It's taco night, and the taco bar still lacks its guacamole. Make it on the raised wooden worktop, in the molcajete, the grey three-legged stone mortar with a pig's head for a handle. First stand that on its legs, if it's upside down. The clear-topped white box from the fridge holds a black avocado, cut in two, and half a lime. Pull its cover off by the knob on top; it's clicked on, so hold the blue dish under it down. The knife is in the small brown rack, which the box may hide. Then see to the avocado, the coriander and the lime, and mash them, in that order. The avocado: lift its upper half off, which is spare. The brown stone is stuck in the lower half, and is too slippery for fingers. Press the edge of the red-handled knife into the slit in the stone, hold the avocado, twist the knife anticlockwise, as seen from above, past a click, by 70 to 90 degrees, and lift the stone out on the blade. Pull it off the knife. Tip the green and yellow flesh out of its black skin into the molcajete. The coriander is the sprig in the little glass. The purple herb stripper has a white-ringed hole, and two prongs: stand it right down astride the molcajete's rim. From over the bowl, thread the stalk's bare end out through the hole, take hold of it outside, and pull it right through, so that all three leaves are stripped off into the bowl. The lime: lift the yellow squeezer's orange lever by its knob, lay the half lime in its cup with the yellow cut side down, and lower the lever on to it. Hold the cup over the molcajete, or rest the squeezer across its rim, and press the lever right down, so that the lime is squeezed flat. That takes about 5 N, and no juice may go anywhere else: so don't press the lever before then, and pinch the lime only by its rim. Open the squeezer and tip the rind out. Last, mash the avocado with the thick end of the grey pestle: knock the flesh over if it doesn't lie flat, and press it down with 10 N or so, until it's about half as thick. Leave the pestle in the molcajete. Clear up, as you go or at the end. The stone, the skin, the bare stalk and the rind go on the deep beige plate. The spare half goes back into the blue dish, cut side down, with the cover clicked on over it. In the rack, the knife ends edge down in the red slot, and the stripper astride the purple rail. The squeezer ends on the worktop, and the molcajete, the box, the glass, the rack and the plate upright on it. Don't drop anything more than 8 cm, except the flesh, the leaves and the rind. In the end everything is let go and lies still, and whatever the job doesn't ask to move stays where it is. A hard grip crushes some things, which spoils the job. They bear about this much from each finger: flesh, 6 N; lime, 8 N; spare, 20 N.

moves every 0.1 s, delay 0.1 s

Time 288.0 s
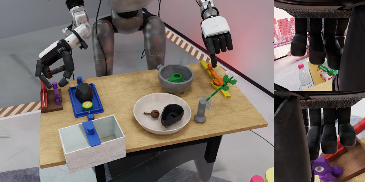C538 R430650454525560424405499469017e439586525 L570639475484594469523534591030e548583552

R499500499500500500493
R499500499500500500493
R499500499500500500493
hold
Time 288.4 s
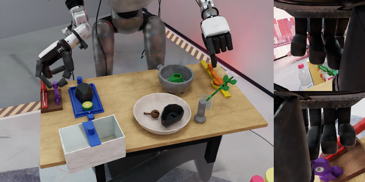C538 R430650454525560424405499469015e439586525 L570639475484594469523534591030e548583552

hold
hold
hold
R500486500 L496501500500501501500
R500473500 L493502499
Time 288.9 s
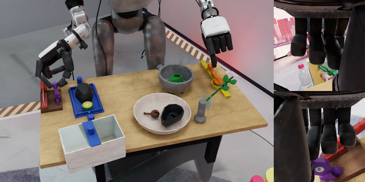C538 R430650454525560424405500469015e438585525 L570639475484594469523534591030e548583552

R510467499499495497493 L490503499500502501500
R519469497497491495493 L488503499
R530478497497485492493 L488503499500503500500
R537484496496481490493 L488502498499503500500
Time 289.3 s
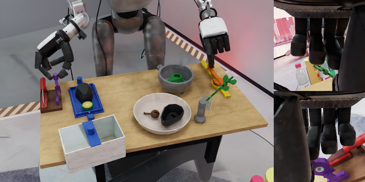C538 R432641455531561427407502462015e437575525 L567640475483594469524534591030e548583553

R541489497496479489493 L488502498500503500500
R540491500496479489493 L488501498499503500500
R539492502497478491493 L488501497499503500500
R539492503497478491493 L488503498499503500500
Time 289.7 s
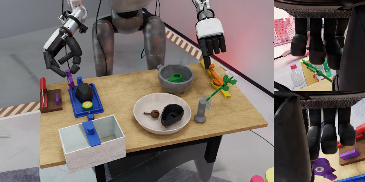C538 R446637454557553437422511438015e435569523 L564641475482594470527534590030e546584553

R538493503496478491493 L487502498499503500500
R536493504495479491493 L487502498499503500500
R535493505495479493493 L487501497499503500500
R535493505494479493493 L487501497499503500500
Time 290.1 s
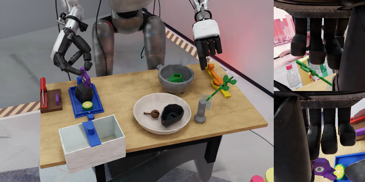C538 R457636455574546451439514422015e432568520 L561642475481594470529534590030e545584553

R535493505494478493493 L486501497499503500500
R534494505494478493493 L486502498499503500500
R533494506494478494493 L486501497499503501500
R532494507493479495493 L487501497499503501500
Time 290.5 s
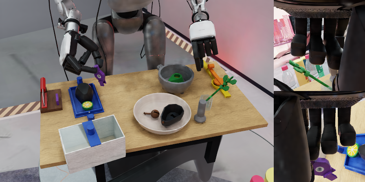C538 R468635456588538470463512408015e429571517 L557643475481594471531534589030e544585553

R531494508493479496493 L486501497498503501500
R531494508493479496493 L486502497498503500500
R531495508493478496493 L486502497499503500500
R530495508493479496493 L486502498
